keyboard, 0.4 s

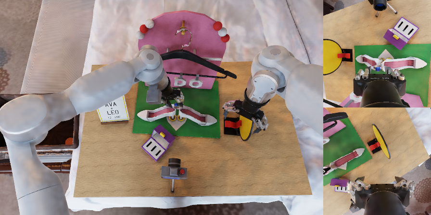R 247 746 263, -2 99 -14, 83 -6 -56, 100. L 41 851 389, 33 94 -3, -94 33 9, 46. Camera 1077, -2 91 41, 100 2 0

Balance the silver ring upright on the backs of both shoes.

L> d1 f2 x23
